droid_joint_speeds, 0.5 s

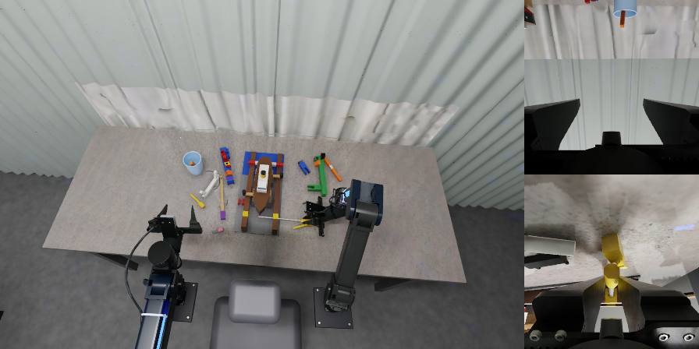R joints -10 135 65 -33 -44 -101, 318 -192 35, -5 72 -69, -99 4 11, 16. L joints 0 3 1 0 -1 0, 247 260 301, 100 2 -8, -2 100 0, 84. Camera -82 -27 1173, 47 2 -88, 4 -100 0

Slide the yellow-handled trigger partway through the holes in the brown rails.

[0.11, -0.03, -0.06, 0.13, -0.02, 0.15, 1.00, 0.00, 0.00, 0.00, 0.00, 0.00, 0.00, 0.00]
